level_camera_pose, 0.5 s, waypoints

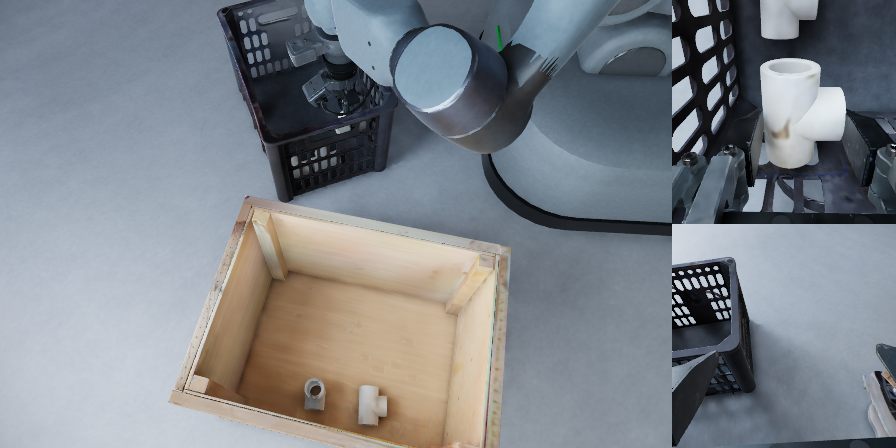R 70 464 1042, -80 57 -16, -21 -2 98, 101. L 15 753 630, 9 100 -1, -37 4 93, 46. Camera 862, -2 89 46, 100 2 0
R517616511420557484479498598101 L504688407509600499463504593046

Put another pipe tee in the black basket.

L507694407511599497464506593036
